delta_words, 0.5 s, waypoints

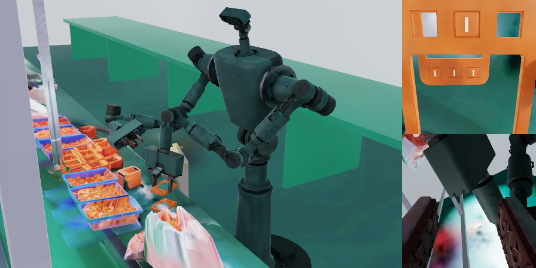R -259 675 1752, 57 1 -82, 76 -38 52, 27. L -148 786 1571, -9 100 -3, -84 -6 54, 65. Base. Camera 868, 0 34 94, 100 0 0

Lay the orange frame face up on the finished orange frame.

R right 1 tipaway 0 open 1 L right 4 down 2 near 12 tipnear 3 ccw 1 tipright 1 close 11 B500500500
